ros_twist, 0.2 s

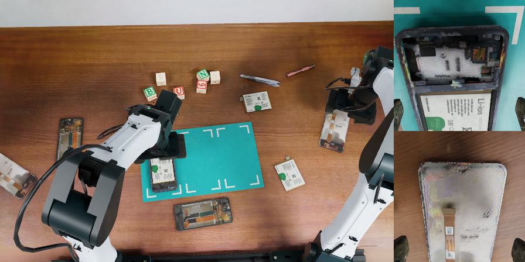R 398 -404 39, 1 0 -100, -36 -93 0, 84. L 295 124 32, -1 0 -100, 11 -99 0, 91. Camera 37 46 907, 35 -3 -94, -3 -100 1

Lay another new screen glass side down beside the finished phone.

right_twist: {linear: {x: 0.034, y: -0.014, z: -0.028}, angular: {x: -0.07, y: -0.10, z: 0.00}}
right_gripper: {position: 0.085}
left_twist: {linear: {x: 0.047, y: -0.027, z: 0.101}, angular: {x: -0.10, y: -0.23, z: 0.00}}
left_gripper: {position: 0.091}
